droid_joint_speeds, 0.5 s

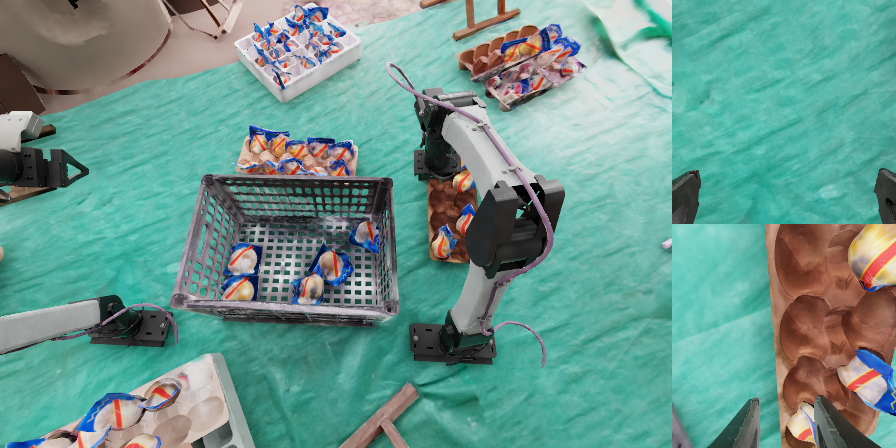R joints 12 116 103 -79 12 15, 378 -355 144, 1 -20 -98, -5 -98 20, 28. L joints 13 74 91 -79 6 10, 272 443 310, 48 0 -88, 1 -100 1, 90. Camera -21 -138 788, 38 4 -92, 5 -100 -2

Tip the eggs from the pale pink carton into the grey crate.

[0.01, 0.10, 0.01, 0.03, 0.01, 0.02, 0.69, 0.00, 0.00, 0.00, 0.00, 0.00, 0.00, 0.00]
